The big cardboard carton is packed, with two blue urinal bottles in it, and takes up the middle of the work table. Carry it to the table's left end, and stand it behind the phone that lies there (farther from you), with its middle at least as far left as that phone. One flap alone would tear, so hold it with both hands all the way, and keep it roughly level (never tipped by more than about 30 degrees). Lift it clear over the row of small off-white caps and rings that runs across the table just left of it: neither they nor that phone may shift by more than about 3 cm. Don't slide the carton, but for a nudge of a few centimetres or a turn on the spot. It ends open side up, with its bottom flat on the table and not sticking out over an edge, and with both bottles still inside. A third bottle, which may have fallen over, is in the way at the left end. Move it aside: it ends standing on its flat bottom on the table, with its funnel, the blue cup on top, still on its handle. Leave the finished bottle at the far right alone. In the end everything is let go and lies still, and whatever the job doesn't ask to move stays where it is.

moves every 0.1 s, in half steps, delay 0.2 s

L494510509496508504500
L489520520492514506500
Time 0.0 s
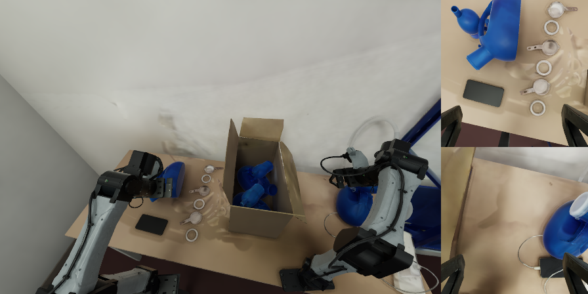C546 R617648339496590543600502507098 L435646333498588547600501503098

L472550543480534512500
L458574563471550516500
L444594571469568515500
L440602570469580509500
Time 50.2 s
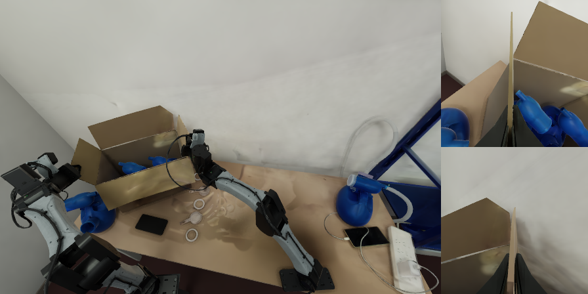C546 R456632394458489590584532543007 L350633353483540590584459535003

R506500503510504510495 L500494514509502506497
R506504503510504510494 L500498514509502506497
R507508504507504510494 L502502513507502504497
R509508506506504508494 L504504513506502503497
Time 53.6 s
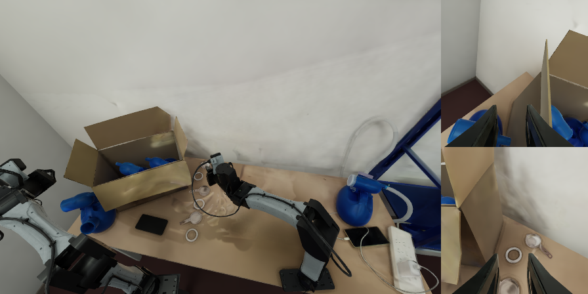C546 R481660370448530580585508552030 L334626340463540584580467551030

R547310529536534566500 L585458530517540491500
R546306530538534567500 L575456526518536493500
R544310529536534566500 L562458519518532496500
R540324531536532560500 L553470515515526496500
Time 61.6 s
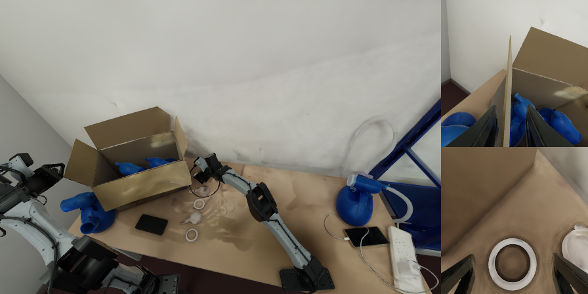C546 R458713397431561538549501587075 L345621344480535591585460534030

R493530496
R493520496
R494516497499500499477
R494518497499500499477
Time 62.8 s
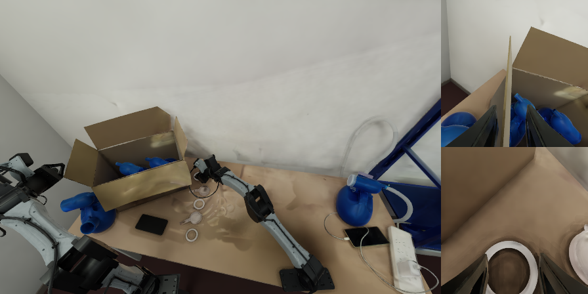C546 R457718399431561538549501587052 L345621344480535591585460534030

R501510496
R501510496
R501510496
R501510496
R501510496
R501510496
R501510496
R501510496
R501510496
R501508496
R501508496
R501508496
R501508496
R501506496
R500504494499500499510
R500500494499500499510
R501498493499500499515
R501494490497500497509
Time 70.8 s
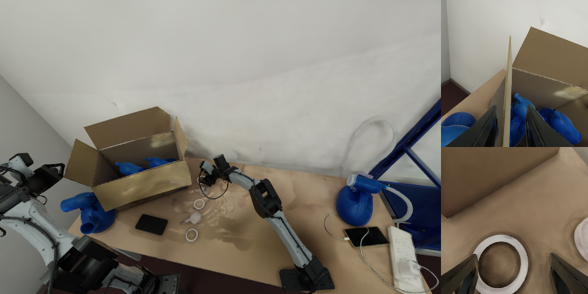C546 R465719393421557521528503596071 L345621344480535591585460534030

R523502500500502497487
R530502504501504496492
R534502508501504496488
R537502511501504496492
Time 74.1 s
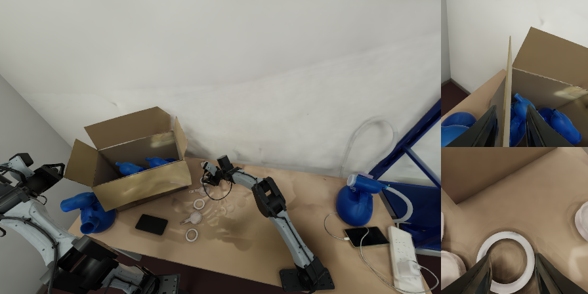C546 R470719391421559519527506596045 L345621344480535591585460534030

R515422565513514510500
R523424597516520515500
R523424620522524521500
R517426626524524527500
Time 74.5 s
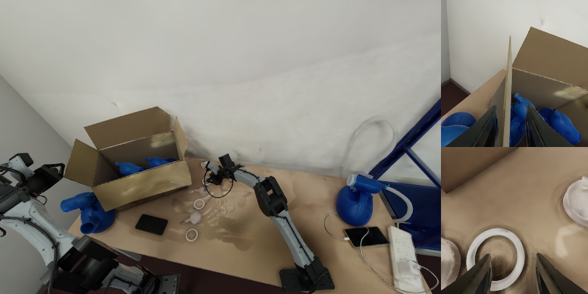C546 R476719393427565521533507594045 L345621344480535591585460534030

R501428599522518527500
R487432574520512525500
R472430548519504524500
R466430532519500521500
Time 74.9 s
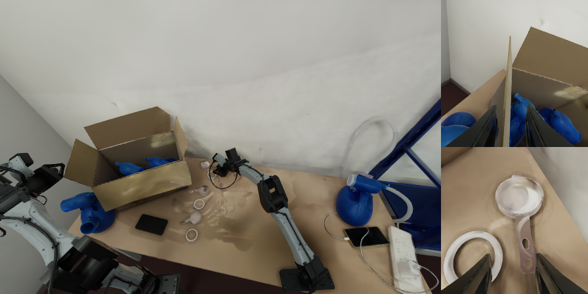C546 R485719408430564533546504589045 L345621344480535591585460534030

R465430527519498521500
R465430525519498521500
R465430525519498521500
R465430525519498521500
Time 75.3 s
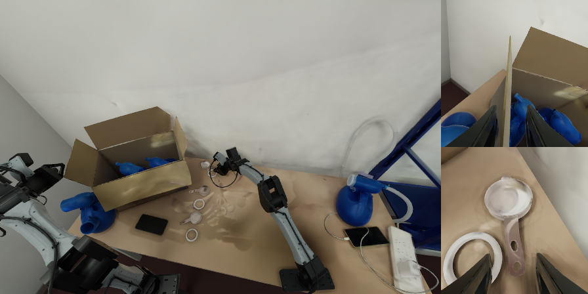C546 R485719410430563534547505588045 L345621344480535591585460534030

R465432525519496521500
R468434522520496520500
R472442517517494517500
R479458510514494511500
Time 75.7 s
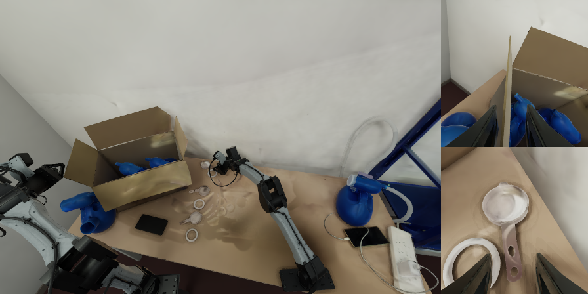C546 R484717412429561536549505587045 L345621344480535591585460534030

R486466509511496508500
R492480506509498506500
R497490503
R500496500
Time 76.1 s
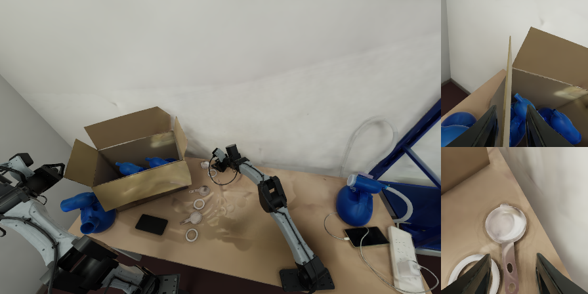C546 R482712414425555538547503588045 L345621344480535591585460534030

hold
R501502496
R503504494
R503500497
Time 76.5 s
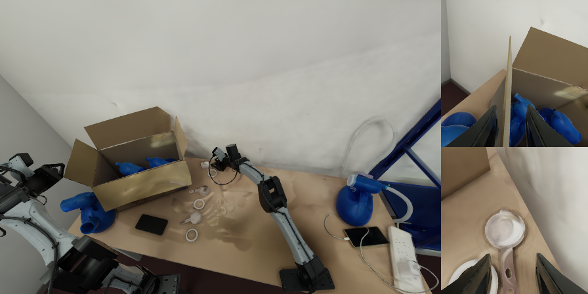C546 R481711415425553539547502588045 L345621344480535591585460534030

R501494499
R499486501
R499486501
R500486503
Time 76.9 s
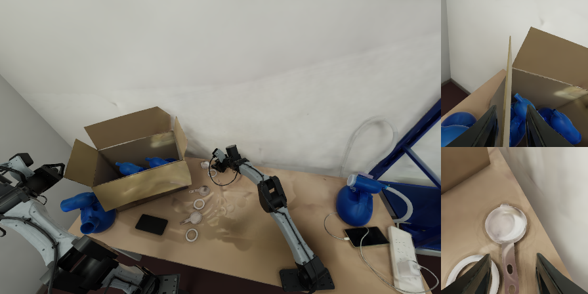C546 R482713414425554538547503588045 L345621344480535591585460534030

R499486496501498499500
R497486492500498497500
R494488475498494493485
R490486462497490489485
R487486448497486486481
R482490441497482483488
R485500438496482482484
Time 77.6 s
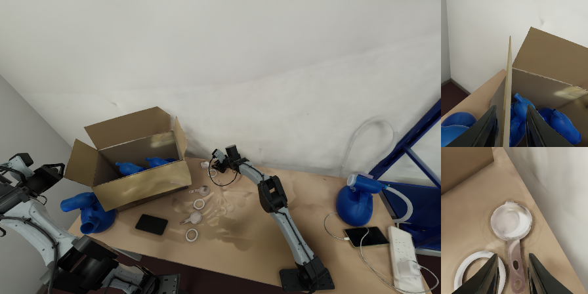C546 R481712411426556536545503589028 L345621344480535591585460534030

R488506441494484480490
R494518449494486483493
R498524456494490486500
R502530469497492489500
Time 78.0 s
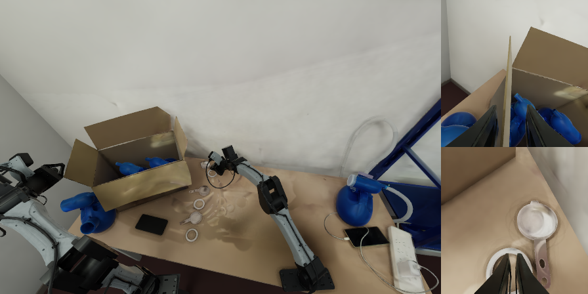C546 R478710403427562529538503592008 L345621344480535591585460534030

R503534477500496492500
R500532486503496494500
R498528490
R494514497507498498500
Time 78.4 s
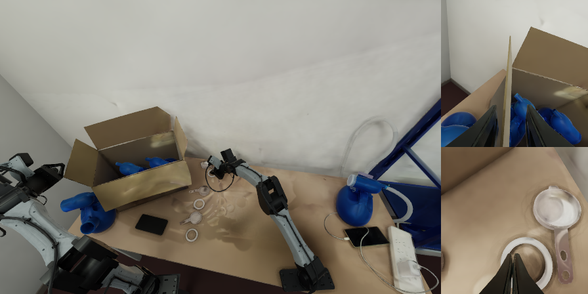C546 R478716398429566524535505593004 L345621344480535591585460534030

R494510500507498498500
R496506499
R497506497
R497506497
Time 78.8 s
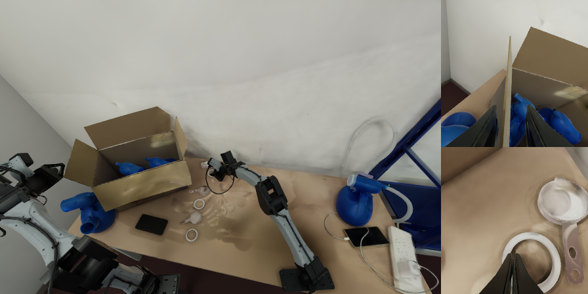C546 R478718398429566524535504594004 L345621344480535591585460534030

R499506496
R499506496
R499506496
R500506497
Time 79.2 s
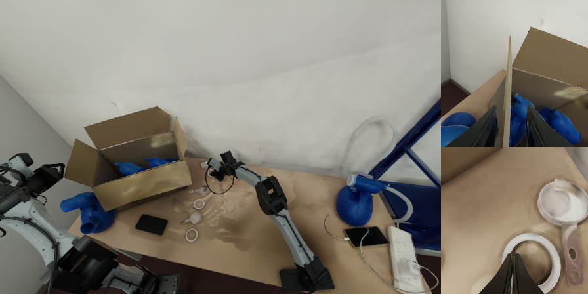C546 R478718398428565525535503594004 L345621344480535591585460534030

R501506496
R501506496
R501506496
R501506496
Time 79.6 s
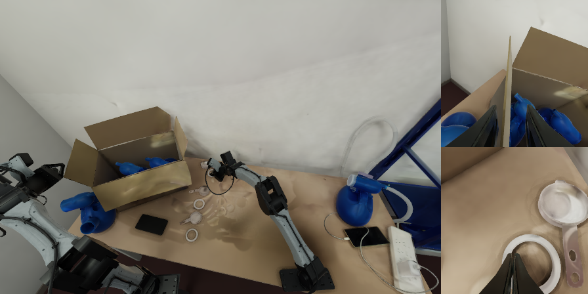C546 R478718398429565525534501594004 L345621344480535591585460534030

R501506496
R501506496
R501506496
R501506496
R498506493
R497506492
R490506485
R481506479
R477506475
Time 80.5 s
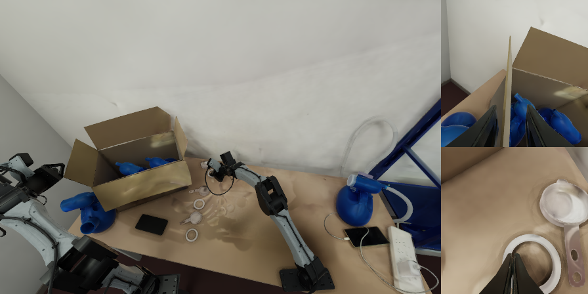C546 R478718397429566525534501594004 L345621344480535591585460534030

R473506471
R474506472
R474506475
R477506478496504501500
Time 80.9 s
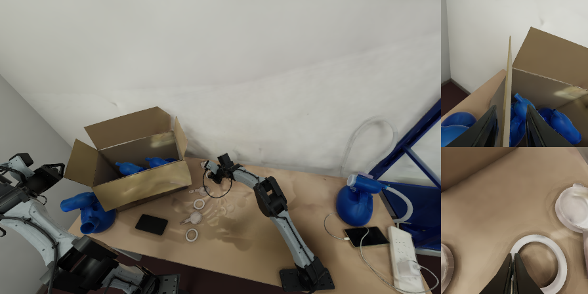C546 R474718393429566524533500595004 L345621344480535591585460534030

R477506478496504501500
R483506483496504501500
R487506487496504501500
R493506496496504501500
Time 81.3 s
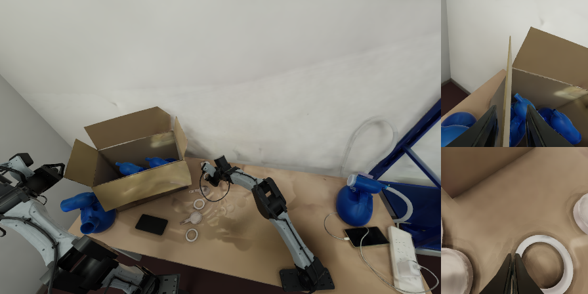C546 R470718389429566524532500595004 L345621344480535591585460534030

R499506499496504501500
R500506500496504501500
R500506500
R500506500
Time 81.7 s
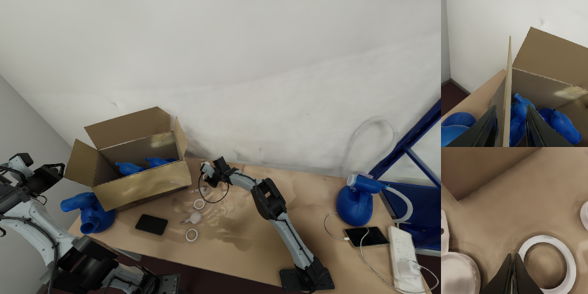C546 R469718387429566524533500595004 L345621344480535591585460534030

R500506503
R500500506
R497496509
R497496509
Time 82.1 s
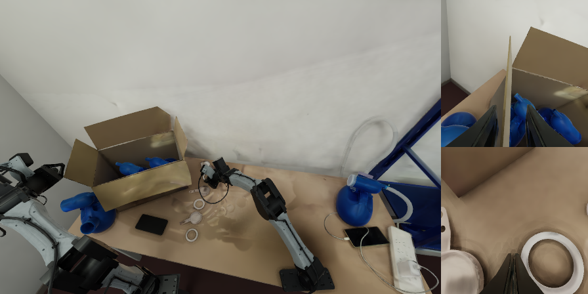C546 R469720386430567523533502594004 L345621344480535591585460534030

R497496509
R497496509
R497496509
R499496507
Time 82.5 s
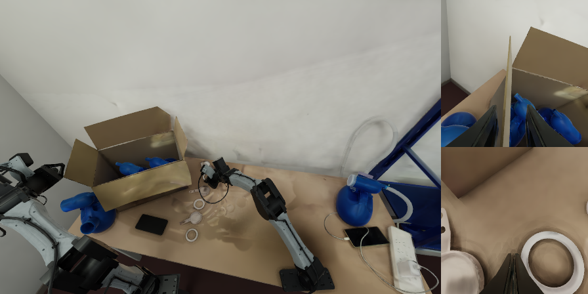C546 R469720386430567523534503594004 L345621344480535591585460534030

R499496507
R499498504
hold
hold
hold
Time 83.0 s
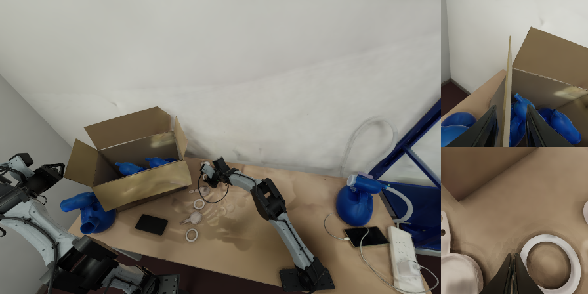C546 R469719387429566524534502594004 L345621344480535591585460534030

R500504500
R503498497
R507494496
R515480493
R524466490
R532450484
R539428485
R539414488
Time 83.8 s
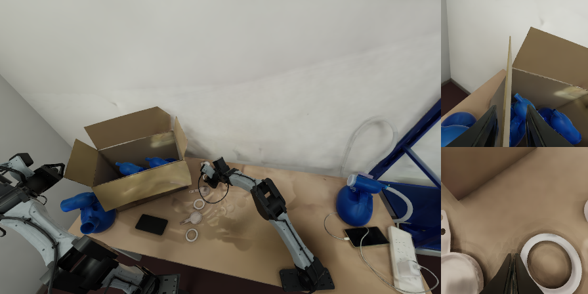C546 R469719386430567524534503594004 L345621344480535591585460534030

R537416488
R527442484
R520468483
R518488493497498500505
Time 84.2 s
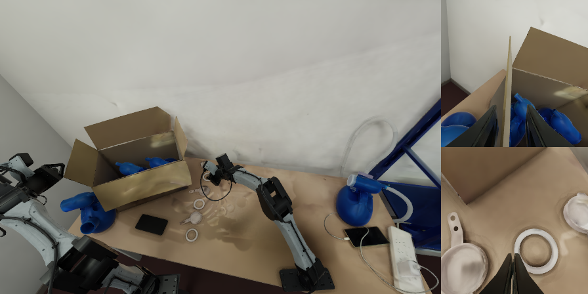C546 R474710387429566526536501593004 L345621344480535591585460534030

R521492504499500501505
R529492536502504507513
R535494565503508511512
R537496591504510515518
